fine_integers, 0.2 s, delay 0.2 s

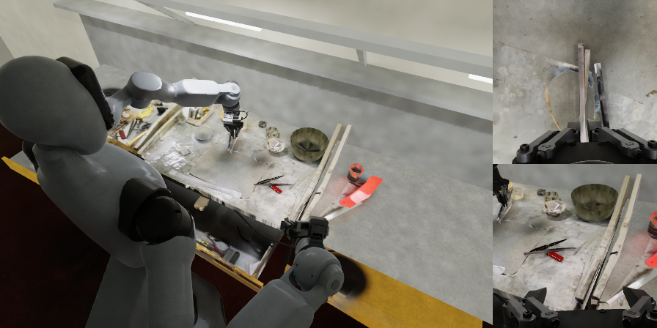R 298 -437 242, 73 33 -60, 41 -91 -1, 90. L 692 74 32, 16 6 -99, -36 93 0, 9. Camera -191 -534 1009, 57 35 -74, 52 -85 0
29754,-43705,24183,-25942,-5442,-12896,8980,69156,7410,3195,-5459,29204,403,898

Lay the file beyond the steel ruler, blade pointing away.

29754,-43705,24183,-25942,-5442,-12896,8980,69135,7401,3612,-5390,29206,375,0
